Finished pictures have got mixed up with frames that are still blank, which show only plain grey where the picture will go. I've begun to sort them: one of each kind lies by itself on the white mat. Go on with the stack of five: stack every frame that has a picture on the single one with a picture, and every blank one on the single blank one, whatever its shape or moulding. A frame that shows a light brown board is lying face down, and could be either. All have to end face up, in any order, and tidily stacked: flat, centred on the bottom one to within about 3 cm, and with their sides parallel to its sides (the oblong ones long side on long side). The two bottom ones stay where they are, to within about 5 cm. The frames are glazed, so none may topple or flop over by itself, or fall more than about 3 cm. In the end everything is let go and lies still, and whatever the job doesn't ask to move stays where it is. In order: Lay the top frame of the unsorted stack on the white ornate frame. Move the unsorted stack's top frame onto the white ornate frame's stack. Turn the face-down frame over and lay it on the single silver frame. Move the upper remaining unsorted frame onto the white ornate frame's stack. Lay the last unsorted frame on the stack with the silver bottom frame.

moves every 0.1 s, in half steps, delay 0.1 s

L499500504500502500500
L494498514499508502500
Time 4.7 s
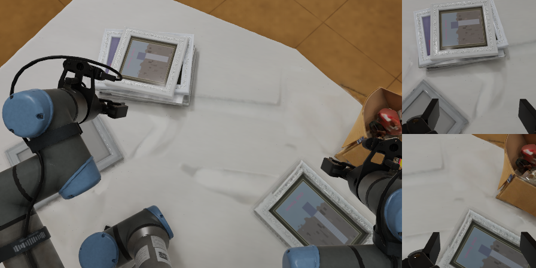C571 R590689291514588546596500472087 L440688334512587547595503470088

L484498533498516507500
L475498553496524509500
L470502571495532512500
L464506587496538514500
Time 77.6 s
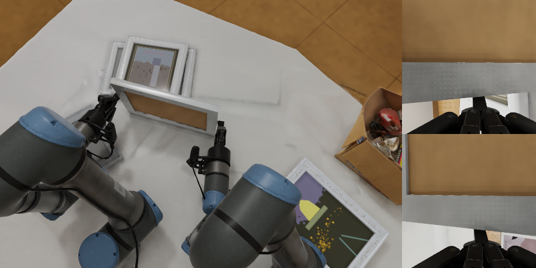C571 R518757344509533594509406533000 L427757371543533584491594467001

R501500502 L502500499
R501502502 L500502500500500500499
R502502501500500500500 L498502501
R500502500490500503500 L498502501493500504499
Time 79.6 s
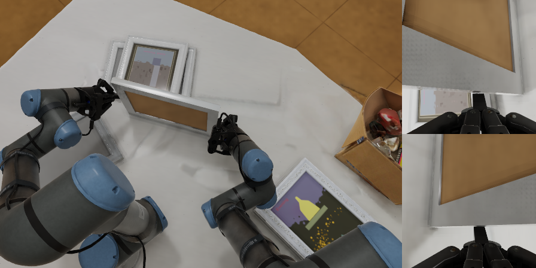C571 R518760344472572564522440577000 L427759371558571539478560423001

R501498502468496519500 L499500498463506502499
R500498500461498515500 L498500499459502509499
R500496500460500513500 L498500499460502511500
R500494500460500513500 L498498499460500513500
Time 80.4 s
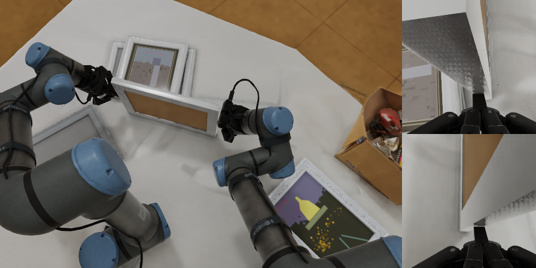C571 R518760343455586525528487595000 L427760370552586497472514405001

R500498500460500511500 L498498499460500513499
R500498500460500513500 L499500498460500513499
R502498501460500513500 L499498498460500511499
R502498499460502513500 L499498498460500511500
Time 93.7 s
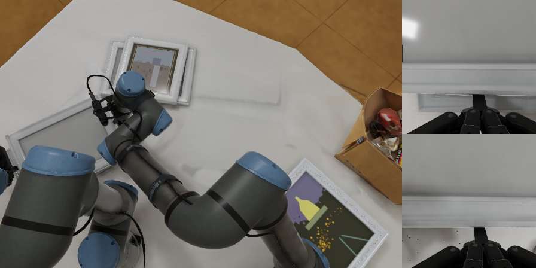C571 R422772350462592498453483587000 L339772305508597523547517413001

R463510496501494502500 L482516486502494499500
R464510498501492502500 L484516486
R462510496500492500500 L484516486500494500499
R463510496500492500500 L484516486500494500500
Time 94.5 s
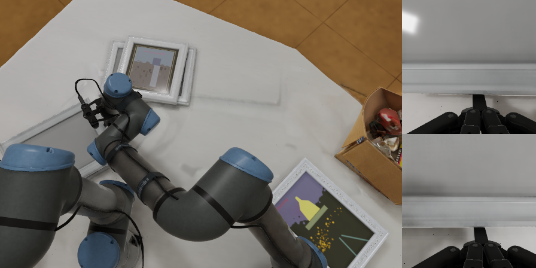C571 R412778350463593495448483584000 L332778300506597524552517416001

R487510497 L499518498
R489508497 L500516500
R491510498 L502516499
R493508498 L502512499
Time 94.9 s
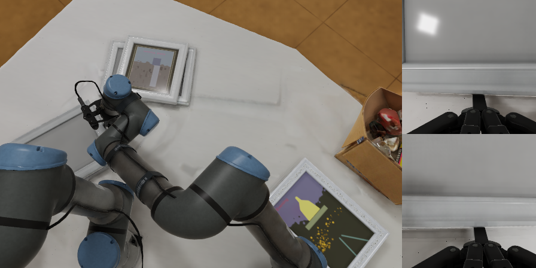C571 R411781350462593495447483583000 L331781299506597524553517417001

R493504498 L502510501
R498504499 L502508499500498500500
R500508500 L499506498
R505502503 L495498495
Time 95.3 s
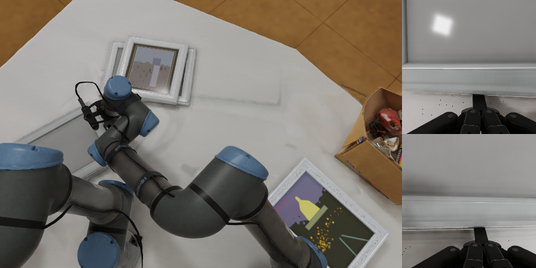C571 R411782350462592495447483583000 L331783299506597524553518417001

R510494507499500498500 L490492493
R515462510 L490460494
R514430515 L493434498
R531404535 L515408525499500502499
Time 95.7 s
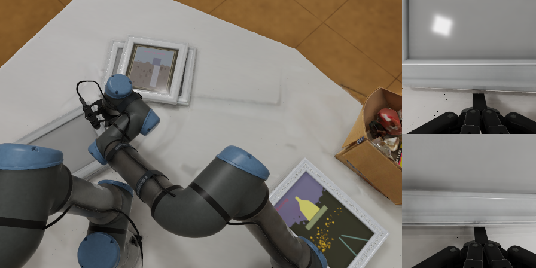C571 R412780351463593495447484583000 L330779298507597524553517417001

R544400554500500500500 L536406546496500501500
R559400571498500499500 L554402566
R559400571 L556402565496500499500
R559404571498500499500 L556406567
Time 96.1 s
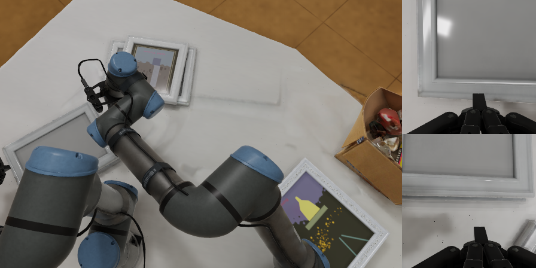C571 R420763360464593494447485583000 L337763307507597522553515417001

R558408567 L556408565498500499500
R535440544 L534442540
R517474518 L513472517
hold
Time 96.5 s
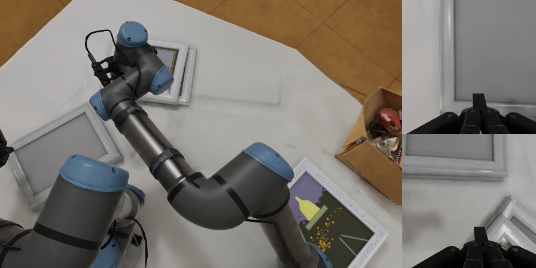C571 R429750370464593493446486583000 L345750316508597521553514417001

hold
R501496502
R501496502
R501496502
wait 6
R524508518499510498500
R583528568500536492500
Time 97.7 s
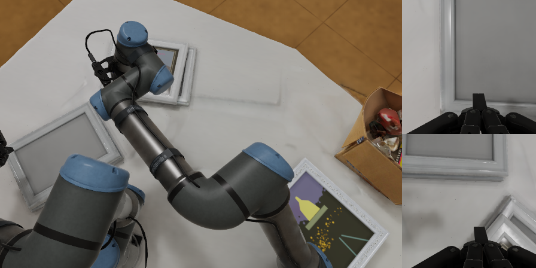C571 R429750370464593493447486584000 L345749316507597521553514417001

R665556624500566485500
R735576657501590481500
R666558603501562487500
R671552592503562489500
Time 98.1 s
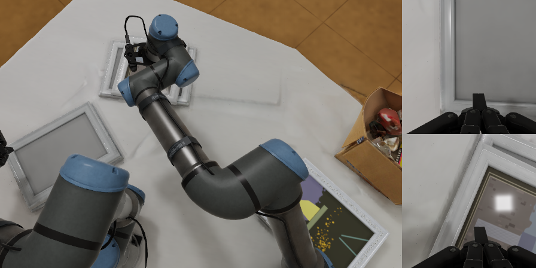C571 R463759394473596508488488599000 L345749316507597521553514417001

R668550580504560491500
R676550580504562491500
R582528533501530496500
R521512507499506498500
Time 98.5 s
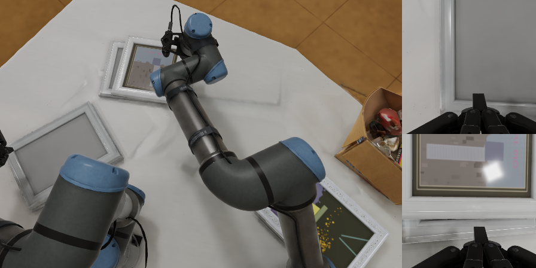C571 R486765405481597517516486598000 L345749316507597521553514417001

R501508498
R499508498
R500508500
R500508500
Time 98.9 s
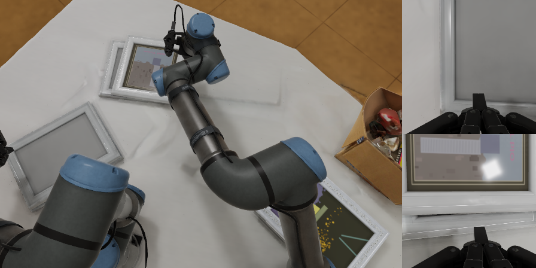C571 R487765405482597517517486597000 L345749316507597521553514417001

R500504500
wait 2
L499500513500504500500
L502498551500512500500
L512498609499524498500
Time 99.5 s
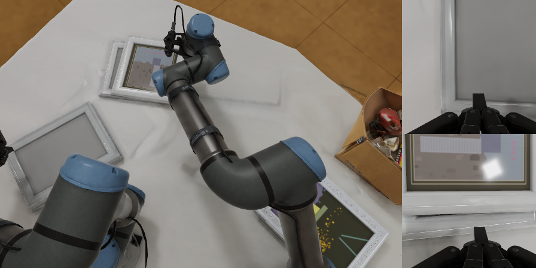C571 R487766405482597517517486598000 L345749318507597521552514416001

L528500669499534498499
L554508717499542498500
L591520753501548498499
L634534772501552498500
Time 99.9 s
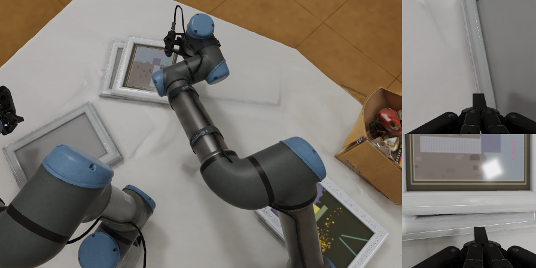C571 R487766405482597517517486598000 L351749349512597519533514407001

L601528677501534498500
L629536672499534498499
L663546677499536498500
L647542656499534498500
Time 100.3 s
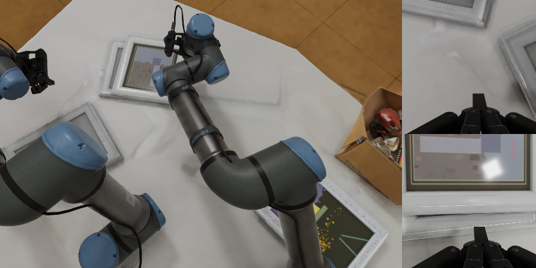C571 R487766405482597517517486598000 L372754386518597516509514401001

L649546625499528498499
L658548612499528498500
L693556627499532498500
L626538573499520498499
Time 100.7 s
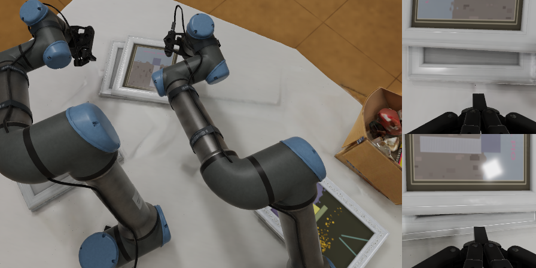C571 R487766405482597517517486598000 L403763412521597512488514402001

L558520530498508499500
L516508506
L504504499
L504504499
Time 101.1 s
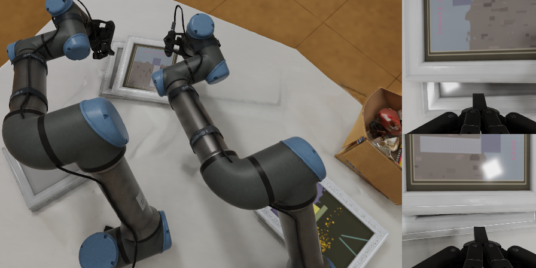C571 R487766405482597517517486598000 L414766418523597510483514402001

L502504499
L502504499
hold
hold
hold
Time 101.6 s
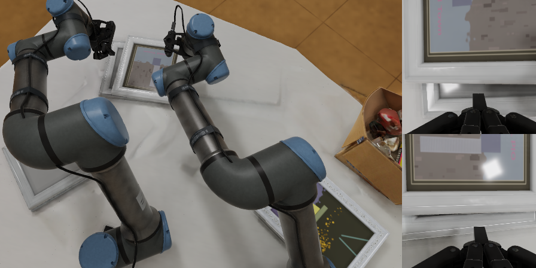C571 R487766405482597517517486598000 L414766418523597509483513402001

hold
R500512500 L498512501
R500524500499500498500 L498524501501500502499
R501534502 L496534501
R501536502499500496500 L496534499501498504500
R498536501 L496534499
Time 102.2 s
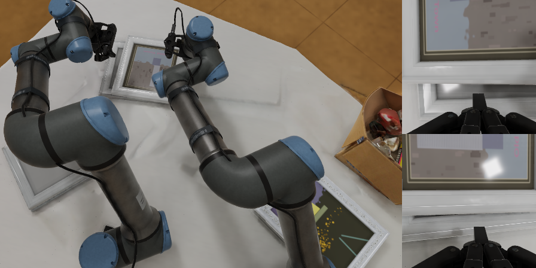C571 R488771405483597517517486598000 L414771418522597510483514402001

R498534501 L496534499501498504499
R498534501499500498500 L496534499
R501532502 L496532499
R498526501 L498526501
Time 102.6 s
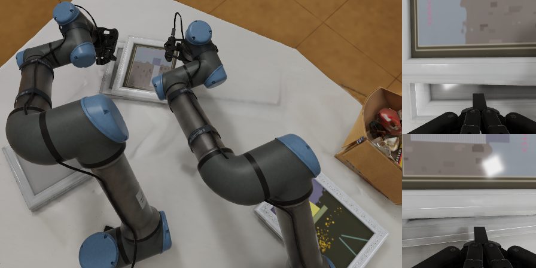C571 R488777406485597516517486598000 L413777418520597510483514402001

R496520501 L500520500
R498520499 L500516500
R498520499 L501516498
R498518499 L502518499
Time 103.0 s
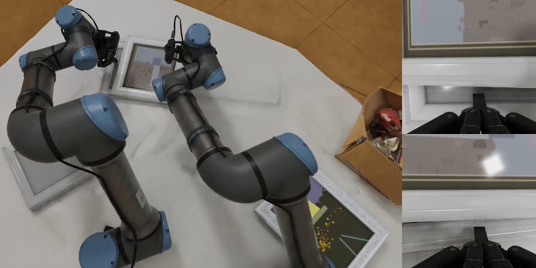C571 R487779406485597516517486598000 L413780418520597510483514402001

R496518499 L504518499
R496516499 L502516499
R498516499 L502512499
R494508500 L506508498
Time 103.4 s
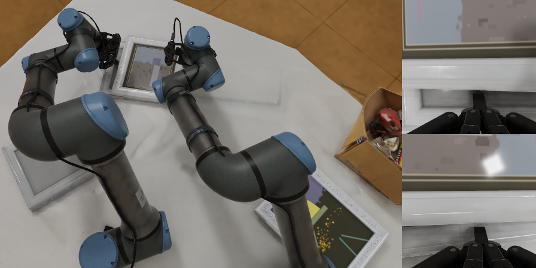C571 R487782406485597516517486598000 L414783418520597510483514402001

R489504499 L510504497
R488500501 L510502497
R490500501 L508500500
R492500500 L506498500
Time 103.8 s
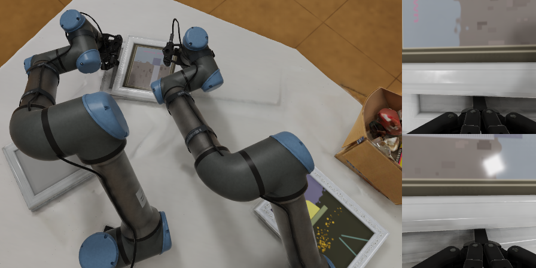C571 R486783406485597516517486598000 L415784418520597510483513402001

R489498499500498500500 L508498500
R487496497 L510498499
R487488497 L510490499
R487480497 L510482499
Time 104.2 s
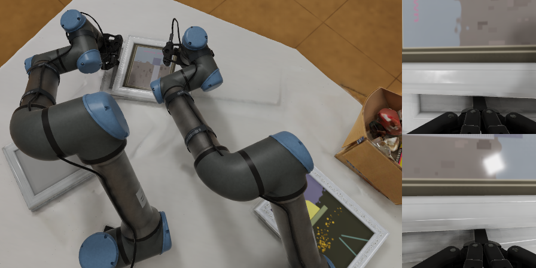C571 R486783406485598516517486598000 L415784418520598510484514402001

R487472497 L510474499
R486466502 L509470502
R485474500 L509478502
R485482500 L509488502
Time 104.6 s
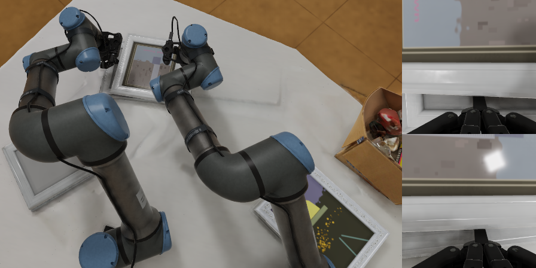C571 R486780406486598515517487598000 L415781418519598510484513402001

R485488500 L510494499
R487490499 L510494499
R487490499 L510494499
R485492500 L510496499
R485492500 L510496499
R485492500 L510496499
R502476479503500503500 L527480486501504498500
R520460459503502503500 L544464471501506498500
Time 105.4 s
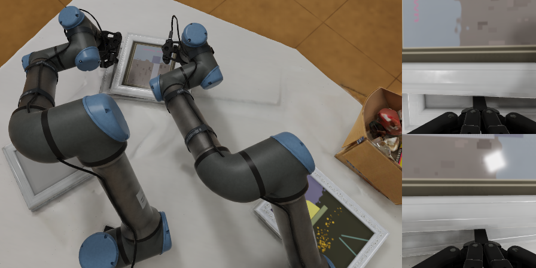C571 R486779406486598516517487598000 L415780417519598510484513402001

R534446445501504504500 L560452461501508498500
R536446449501506504500 L562452460499506498500
R536448449501506502500 L560452461499508498499
R535448447502506501500 L560452461499508498500
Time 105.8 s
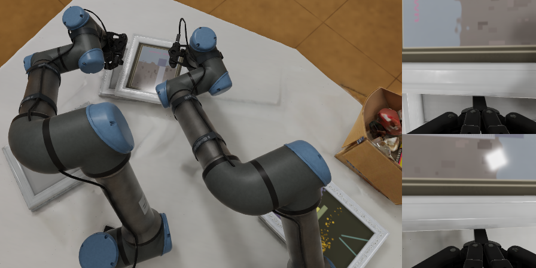C571 R493772397486598516520487597000 L423772411520597510480514403001

R534450451 L556456462500508500500
R532454452503504503500 L554458464
R521466465 L543472469499504498500
R515478471501504504500 L537482475
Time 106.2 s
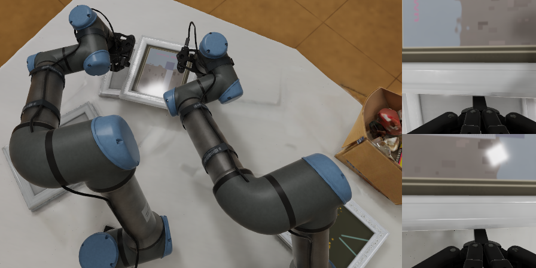C571 R501765388487598517523486596000 L431765405520598509477513404001

R510486476 L531492479501504498500
R512488476 L534490480
R512486476501502502500 L532490481502504499500
R512488476 L532490481
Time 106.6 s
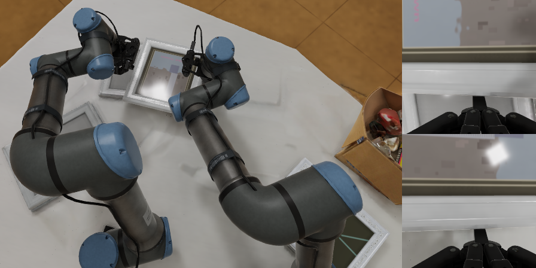C571 R505763383487598517525487596000 L436764401520598509475514404001

R510486476 L532492481499504498499
R512490476503502503500 L532494481499504498500
R513490478 L532496481
R514494475 L533496478501504498499
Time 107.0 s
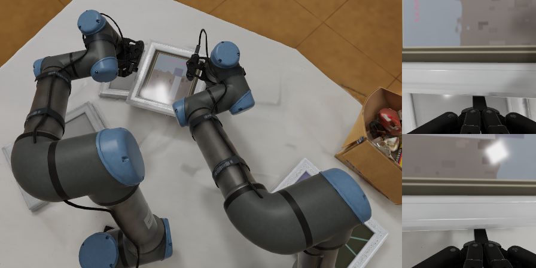C571 R509763378487598518527486595000 L440763397520598508474513404001

R512492476501502502500 L531496479
R512494476 L531496479501504498500
R512492476 L532496481499504498499
R514494475502502501500 L534496480499506498499
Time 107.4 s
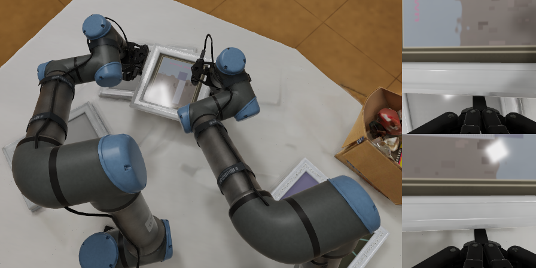C571 R512763374487598517528487595000 L444763394521597508472514405001

R513492478 L532496481
R513494480 L531498479
R513494478501502504500 L531498479502504499500
R514494475 L533498478
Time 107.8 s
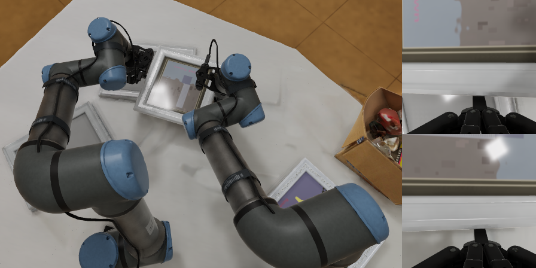C571 R516763370488598518529486595000 L448763391521597507470513405001

R512492476501504504500 L531496479
R513492478 L531496479499504498500
R513494478 L531496479
R514494477502502501500 L533498478
